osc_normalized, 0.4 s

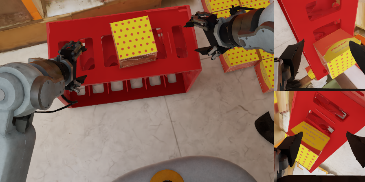R 456 -146 401, 36 37 -86, -83 -29 -47, 67. L 457 134 401, 36 -36 -86, 83 -28 47, 67. Camera 162 73 1227, 23 -6 -97, -24 -97 0

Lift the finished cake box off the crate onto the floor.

[0.119, 0.127, -0.023, 0.180, 0.163, -0.189, -0.34, 0.116, -0.143, -0.025, -0.179, 0.170, 0.194, -0.43]
